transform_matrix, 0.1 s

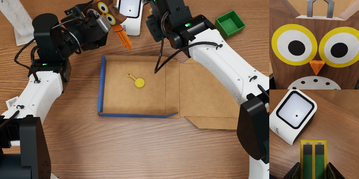R 506 -10 167, 65 19 -73, 44 -88 17, 30. L 488 159 211, 78 -56 -27, -59 -51 -63, 77. Camera 35 39 905, 32 3 -95, -1 -100 -4
right matrix: 0.613 0.444 0.654 0.506 0.433 -0.881 0.192 -0.010 0.661 0.165 -0.732 0.167; gripper: 0.030
left matrix: -0.211 -0.585 0.783 0.488 -0.653 -0.512 -0.559 0.159 0.728 -0.629 -0.274 0.211; gripper: 0.077

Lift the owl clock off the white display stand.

right matrix: 0.513 0.464 0.722 0.541 0.469 -0.856 0.217 0.043 0.719 0.227 -0.657 0.161; gripper: 0.023
left matrix: -0.572 -0.355 0.740 0.414 -0.712 -0.233 -0.662 0.164 0.408 -0.905 -0.119 0.224; gripper: 0.056
